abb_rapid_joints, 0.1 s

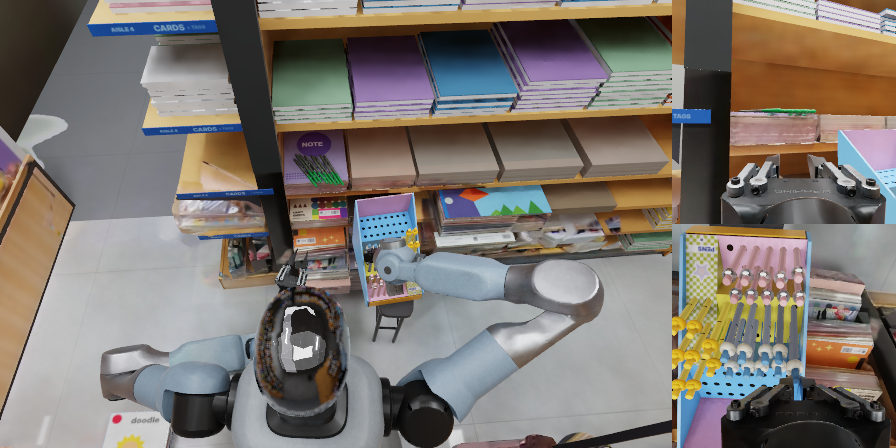R joints -107 -41 73 128 -38 11 -45, 483 -144 209, 59 13 -80, -23 97 -2, 9. L joints 34 -39 48 -121 -26 -17 -60, 468 74 203, 96 -25 13, -25 -97 0, 31. Camera -141 -49 1286, 55 2 -83, 4 -100 0
T_ROB_R: MoveAbsJ [-106.6,-41.2,73.1,127.9,-38.0,10.6,-45.1], vmax, fine, tool0;
T_ROB_R: g_MoveTo 8.5;
T_ROB_L: MoveAbsJ [33.9,-39.4,48.3,-121.2,-25.8,-17.3,-60.4], vmax, fine, tool0;
T_ROB_L: g_MoveTo 31.4;

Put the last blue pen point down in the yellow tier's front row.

T_ROB_R: MoveAbsJ [-107.6,-41.4,72.7,127.8,-38.9,9.7,-45.0], vmax, fine, tool0;
T_ROB_R: g_MoveTo 0.0;
T_ROB_L: g_MoveTo 32.2;
